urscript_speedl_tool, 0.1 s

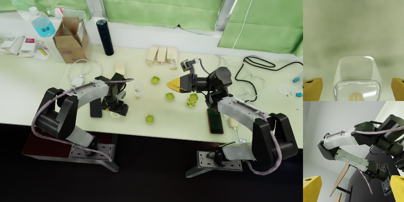R 91 559 382, -100 -7 -4, -9 88 47, 79. L -173 821 381, 0 100 -2, 96 0 -30, 77. Camera 852, 2 88 48, 100 -2 0

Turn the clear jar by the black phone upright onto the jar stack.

speedl(in_tool([0.000, 0.000, 0.000, 0.00, 0.00, 0.00]), a=5) # right
rq_move(42) # right
speedl(in_tool([0.000, 0.000, 0.000, 0.00, 0.00, 0.00]), a=5) # left
rq_move(49) # left
